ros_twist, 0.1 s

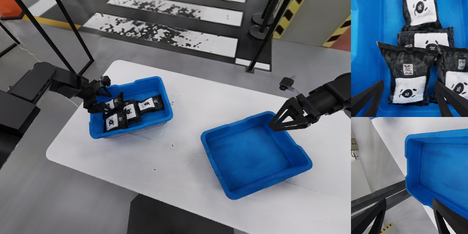R 413 -259 201, -25 72 -65, 21 -61 -76, 67. L 593 301 64, 13 -49 -86, -97 -24 0, 76. Base. Camera 217 24 600, 50 0 -87, 0 -100 0

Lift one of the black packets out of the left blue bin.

right_twist: {linear: {x: 0.000, y: 0.000, z: 0.000}, angular: {x: 0.00, y: 0.00, z: 0.00}}
right_gripper: {position: 0.068}
left_twist: {linear: {x: 0.005, y: -0.036, z: -0.050}, angular: {x: 0.02, y: 0.02, z: 0.00}}
left_gripper: {position: 0.078}
cmd_vel: {linear: {x: 0.000, y: 0.000}, angular: {z: 0.00}}
